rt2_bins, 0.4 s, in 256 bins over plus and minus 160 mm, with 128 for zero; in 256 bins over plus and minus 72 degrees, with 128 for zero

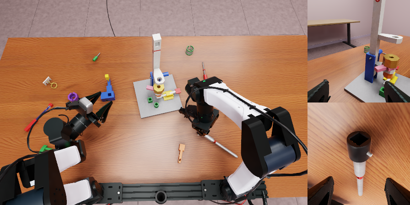R 230 -189 64, -31 -23 -92, 78 -61 -11, 53. L 320 206 189, 75 -66 0, -66 -75 1, 57. Camera 58 35 795, 37 -1 -93, -2 -100 1

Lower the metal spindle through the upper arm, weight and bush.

0 109 108 129 150 110 125 111 128 128 128 128 128 128 93
